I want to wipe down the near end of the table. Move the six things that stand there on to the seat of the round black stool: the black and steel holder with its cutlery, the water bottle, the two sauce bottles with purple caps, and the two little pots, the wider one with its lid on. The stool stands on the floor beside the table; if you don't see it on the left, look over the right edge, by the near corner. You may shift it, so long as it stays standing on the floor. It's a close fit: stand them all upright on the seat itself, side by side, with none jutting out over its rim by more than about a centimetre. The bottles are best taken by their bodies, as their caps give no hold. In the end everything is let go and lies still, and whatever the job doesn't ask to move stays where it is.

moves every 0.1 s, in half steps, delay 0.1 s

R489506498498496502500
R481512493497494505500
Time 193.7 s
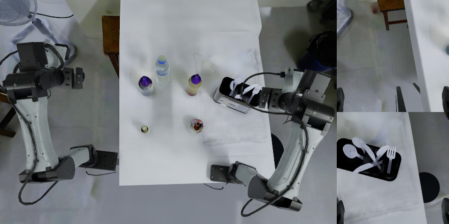C577 R600692308506589545599499488098 L422690328508588546599498487098

R454528484494484503500
R429540476492476503500
R398552465490464502500
R385558457490460500500
R378570455492456499500
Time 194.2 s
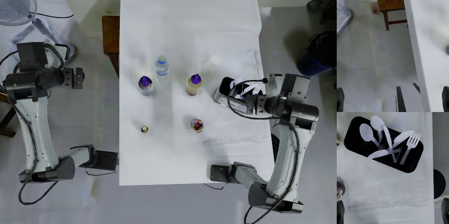C577 R588701304498593538600501503098 L422690328508588546599498487098

R380576454491456497500
R384578455493458497500
R386576461497458496500
R392576464499460496500
R399574469500464498500
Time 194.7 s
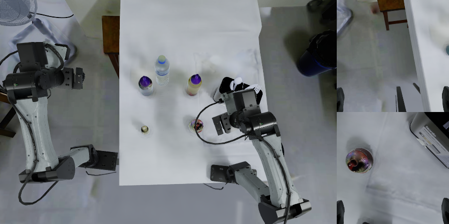C577 R562719293487596525592502540098 L422690328508588546599498487098

R415570480502472498500
R425568489502478500500
R446568504502488500500
R460570513504494499500
R477558520
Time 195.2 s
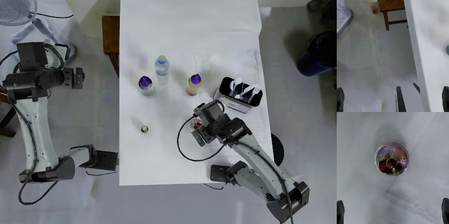C577 R547734287484597519581502558098 L422690328508588546599498487098

R481546522506500501500
R487526519506502501500
R490516514
R495508507
R498506502
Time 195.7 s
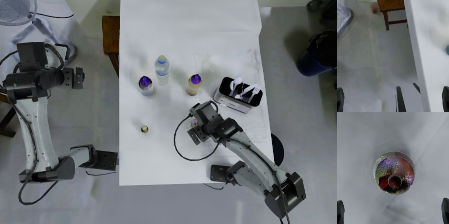C577 R544743290484597520581501559098 L422690328508588546599498487098

R500504500
R502504498
R503504495
R503504495
R503504495
R503504495
R503504495
R503504495
R503504495
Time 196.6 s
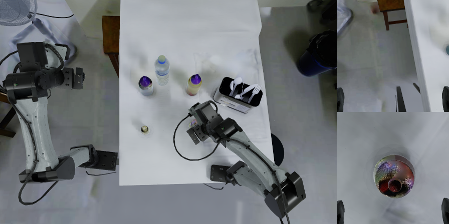C577 R543743291483596521581501559098 L422690328508588546599498487098

R504504497
R504504497
R504502497
R504502497
R504502497
R504502497
R502500498
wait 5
R502506500
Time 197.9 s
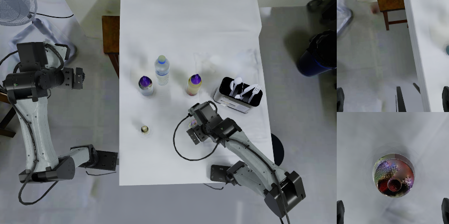C577 R543744291484597521581500558098 L422690328508588546599498487098

R500512502
R499530504
R498544511
R493558517
R488562524
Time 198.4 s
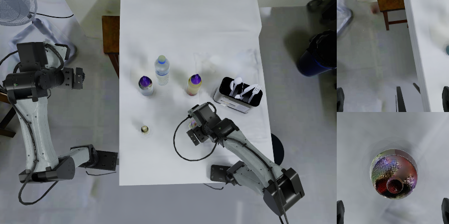C577 R544749289486597518581500558098 L422690328508588546599498487098

R483558529507498505500
R479554532507498507500
R480542534510498508500
R481534530510498508500
R484520525510498508500
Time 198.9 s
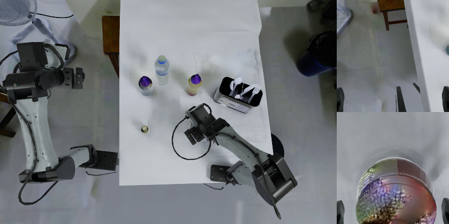C577 R543762291487598517581500558098 L422690328508588546599498487098

R485512521507498507500
R489504518507498505500
R492502512505498505500
R495500509
R497500507
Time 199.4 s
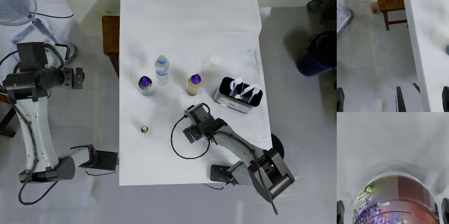C577 R542764293486597519581500558098 L422690328508588546599498487098

R497500507
R497500507
R497500505
R499500504
R499500504
R499500504
R499500504
R499500504
R497500505
R496498503
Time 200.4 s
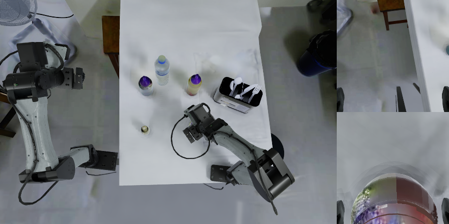C577 R542764294485597520581500558098 L422690328508588546599498487098

R496498503
hold
R496498503
R496498503
R496498503
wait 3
R500500500500500500460
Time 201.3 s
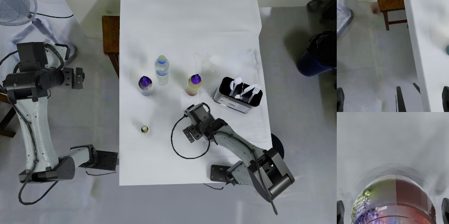C577 R541764294485597521581500559098 L422690328508588546599498487098

R500500500500500500460
R500500500500500500460
R500500500500500500460
R500500500500500500460
R500500500500500500460
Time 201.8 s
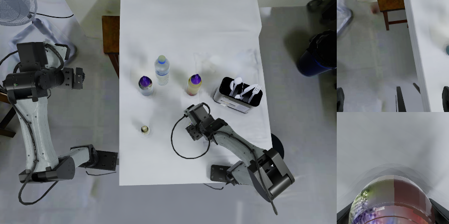C577 R541764294485597521581500559067 L422690328508588546599498487098

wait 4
R500492500
R500486500
R500466500
R502448500
R513418504502504502490
R522396510505506503490
R552390507505514503490
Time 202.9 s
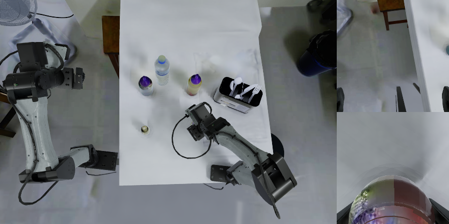C577 R543759294486597520582500558067 L422690328508588546599498487098

R577398497500518502490
R611418482496524501490
R627430473496528499490
R636444468496532499490
R634450466498532500490
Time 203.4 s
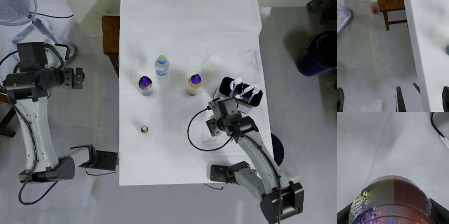C577 R560744295489596524591500542067 L422690328508588546599498487098

R631458471498532500490
R626462476500532502490
R625468484502530502490
R626474490504528501490
R629488495506522501490
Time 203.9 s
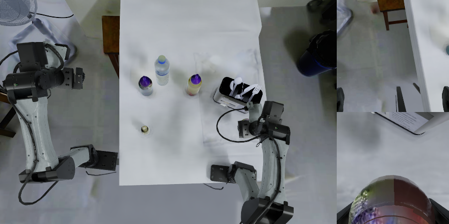C577 R593739288498597524600500506067 L422690328508588546599498487098

R634500501506520499490
R637516504508514499490
R644524509509508496490
R643540507513502494490
R645550503513498492490
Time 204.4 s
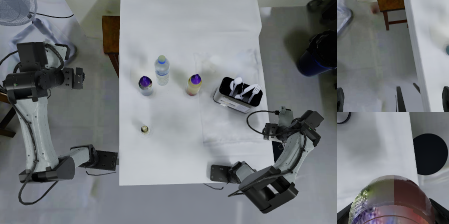C577 R621745283500598520599504484067 L422690328508588546599498487098

R636566498514492489490
R629576495514488489490
R617592494514482487490
R608602493512480488490
R592614494512476486490
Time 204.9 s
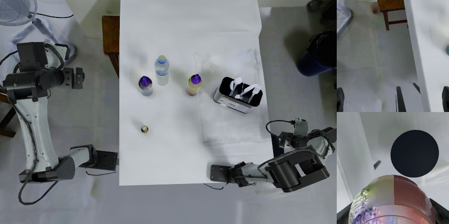C577 R642763277499598521598505482067 L422690328508588546599498487098

R582622494512474486490
R568630494512472486490
R555636492512472488490
R545640492512474488490
R541640491512476488490
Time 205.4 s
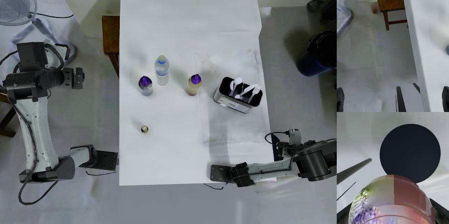C577 R652795270496598521600506495067 L422690328508588546599498487098

R534642488512478486490
R528644485510480488490
R519644482510484488490
R513646479508486490490
R507640481509490492490
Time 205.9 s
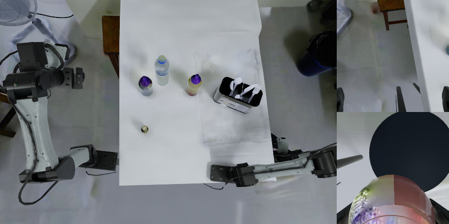C577 R654827263495597523600504505067 L422690328508588546599498487098

R501638482507492495490
R500624488507494495490
R497614492508494497490
R494596499508496499490
R492584503506498501490
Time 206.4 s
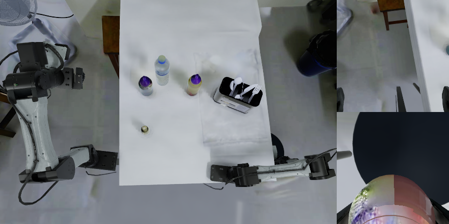C577 R654854258498597523600500508067 L422690328508588546599498487098

R491562506507498503490
R489548508507498505490
R485532509507498505490
R483522509505500507490
R477514508505500507490
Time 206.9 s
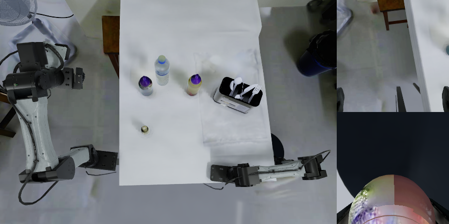C577 R655865257501597524600497509067 L422690328508588546599498487098

R477510508506500509490
R477506508506500509490
R477506508506500509490
R477506508506500509490
R475506508506500509490
R477506508506500509490
R475506508506500509490
R475506508506500509490
R475506508506500509490
R475506508506500509490
R475506508506500509490
R477506508506500509490
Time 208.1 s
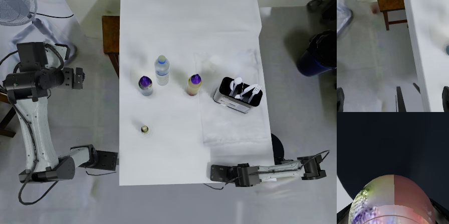C577 R655866258501597524600497509067 L422690328508588546599498487098

R483504505503500508490
R488500502
R494500501
R496500501
R496500501
R496500501
R494500501
R494500501
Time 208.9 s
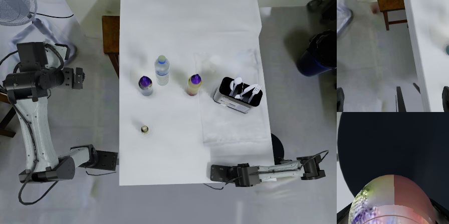C577 R653867258498597526600500509067 L422690328508588546599498487098

R496500501
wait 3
R496504499
R495510497
R497520494
R497528492
R497530494
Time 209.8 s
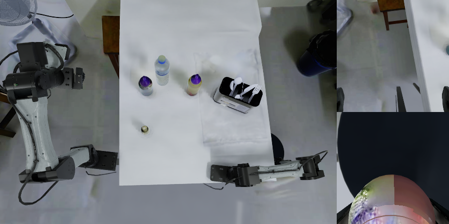C577 R653868258497597526600500509067 L422690328508588546599498487098

R497528496
R498518498
R500512498
R500504498
hold
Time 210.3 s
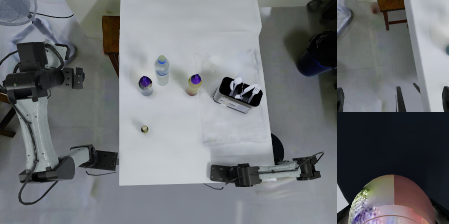C577 R653873258497597526600501508067 L422690328508588546599498487098

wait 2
R498508498
R498516498
R498514500500500500531
R496508501500500500531
R496508499498500498527
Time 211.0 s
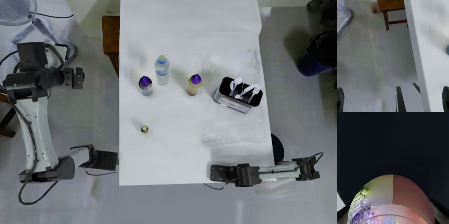C577 R653875258497596527600501508082 L422690328508588546599498487098

R496506499
R500504498
R502504498
R502504498
R515490495499502494500
R529478493498502490500
R528464489498502490500
R536448487498500488500
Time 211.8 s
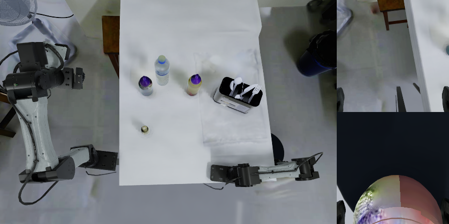C577 R652875257497596527600501508096 L422690328508588546599498487098

R550424485500500486500
R558408482499498484500
R557388480497498484500
R558376482498496486500
R557362488496492487500
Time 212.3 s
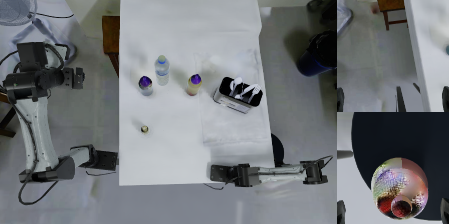C577 R651861254496596527600502507096 L422690328508588546599498487098

R552354495494488491500
R545346504491482494496
R543340511487480496500
R532336519481474497489
R520336523477472498491
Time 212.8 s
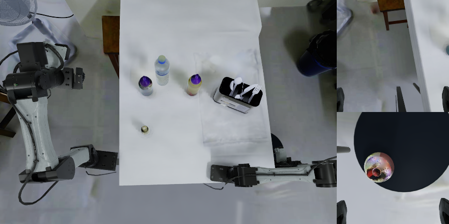C577 R659836254499596526599497513094 L422690328508588546599498487098

R504338522471470499486
R493338516467470500490
R477340510461470499492
R467338506457468496500
R451340500454468492500
